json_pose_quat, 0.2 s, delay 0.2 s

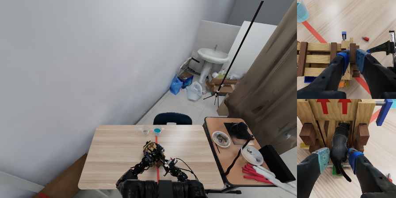R 273 -51 71, 67 65 -36, 70 -71 2, 25. L 297 -16 208, 54 -51 -67, -69 -72 0, 8. Camera -109 75 1221, 70 2 -71, 3 -100 1
{"right": {"position": [0.273, -0.051, 0.071], "rotation": [0.209, -0.761, -0.319, -0.525], "gripper": 0.025}, "left": {"position": [0.297, -0.016, 0.208], "rotation": [0.151, 0.848, -0.341, 0.376], "gripper": 0.008}}

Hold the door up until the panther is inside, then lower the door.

{"right": {"position": [0.283, -0.037, 0.069], "rotation": [0.211, -0.761, -0.322, -0.522], "gripper": 0.000}, "left": {"gripper": 0.000}}
